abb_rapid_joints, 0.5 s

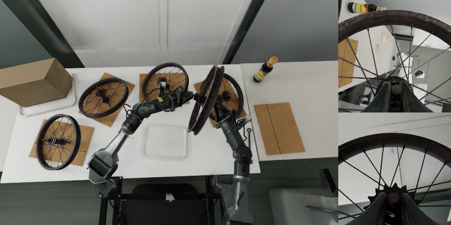R joints -9 52 -47 86 29 14, 311 -241 416, 95 31 -3, -8 15 -99, 16. L joints -38 103 -108 -56 37 -43, 358 -121 430, 37 -90 -23, 17 -17 97, 9. Camera 0 -10 1193, 34 -2 -94, -3 -100 1
T_ROB_R: MoveAbsJ [-9.2,51.9,-46.6,86.4,29.0,14.3], vmax, fine, tool0;
T_ROB_R: g_MoveTo 15.7;
T_ROB_L: MoveAbsJ [-38.0,102.8,-107.8,-55.6,36.9,-43.0], vmax, fine, tool0;
T_ROB_L: g_MoveTo 9.3;

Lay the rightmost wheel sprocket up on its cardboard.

T_ROB_R: MoveAbsJ [-9.5,51.3,-47.7,86.6,29.3,15.3], vmax, fine, tool0;
T_ROB_R: g_MoveTo 0.0;
T_ROB_L: MoveAbsJ [-37.9,103.3,-107.6,-55.0,37.5,-42.9], vmax, fine, tool0;
T_ROB_L: g_MoveTo 49.4;
